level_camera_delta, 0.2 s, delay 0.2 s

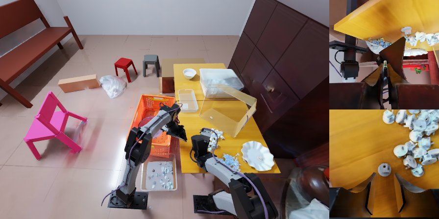R 218 822 361, 28 58 76, 94 0 -35, 34. L 113 754 365, 44 86 -25, 54 -3 84, 6. Camera 1371, -1 78 63, 100 1 0

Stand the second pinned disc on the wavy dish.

R502510505500500500501 L500502500500500500494
